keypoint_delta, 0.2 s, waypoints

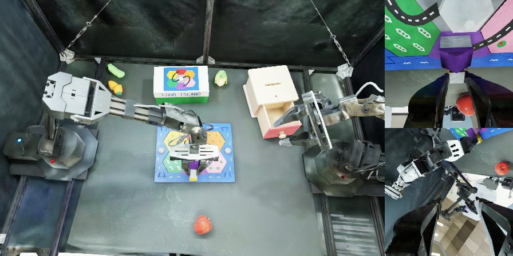R 235 611 260, -85 52 -9, 44 61 -66, 45. L 13 845 215, 0 93 -36, 100 0 0, 19. Camera 890, 1 91 41, 100 -1 0

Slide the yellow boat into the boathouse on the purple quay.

R500500500498497503502503497 L501499504481500500520500500
